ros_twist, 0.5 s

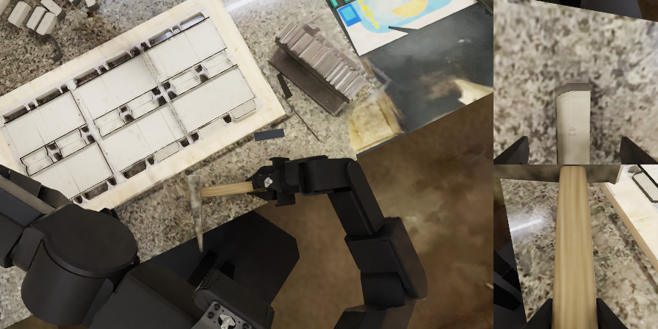R 241 63 112, -52 60 -61, 76 65 -1, 26. L -41 276 50, -9 -19 -98, -93 38 1, 58. Camera 207 55 864, 9 6 -99, 56 -83 0

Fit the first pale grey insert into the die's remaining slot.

right_twist: {linear: {x: -0.045, y: 0.046, z: -0.096}, angular: {x: -0.01, y: -0.03, z: 0.22}}
right_gripper: {position: 0.000}
left_twist: {linear: {x: -0.004, y: -0.001, z: 0.000}, angular: {x: 0.00, y: 0.01, z: 0.00}}
left_gripper: {position: 0.058}
